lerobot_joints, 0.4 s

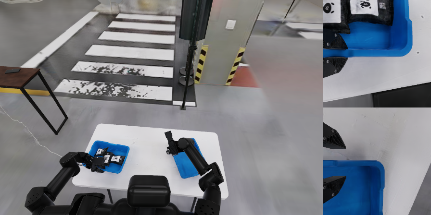R joints -55 -22 49 -76 -96 74 -62, 545 -116 121, 38 -4 -92, 34 -92 18, 55. L joints -2 66 -16 -88 -9 -8 -67, 368 409 63, 6 -31 -95, -99 10 -10, 16. Camera -104 -53 1293, 69 4 -72, 8 -100 3
{"right_j1.pos": -54.6, "right_j2.pos": -21.9, "right_j3.pos": 49.1, "right_j4.pos": -76.2, "right_j5.pos": -96.3, "right_j6.pos": 73.6, "right_j7.pos": -62.2, "right_grip.pos": 51, "left_j1.pos": -2.3, "left_j2.pos": 65.9, "left_j3.pos": -16.1, "left_j4.pos": -87.9, "left_j5.pos": -8.8, "left_j6.pos": -7.8, "left_j7.pos": -67.5, "left_grip.pos": 15}

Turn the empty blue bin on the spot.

{"right_j1.pos": -57.1, "right_j2.pos": -20.1, "right_j3.pos": 55.0, "right_j4.pos": -68.5, "right_j5.pos": -83.2, "right_j6.pos": 69.7, "right_j7.pos": -45.4, "right_grip.pos": 50, "left_j1.pos": 1.4, "left_j2.pos": 65.7, "left_j3.pos": -15.5, "left_j4.pos": -98.6, "left_j5.pos": -9.4, "left_j6.pos": 2.3, "left_j7.pos": -66.0, "left_grip.pos": 0}
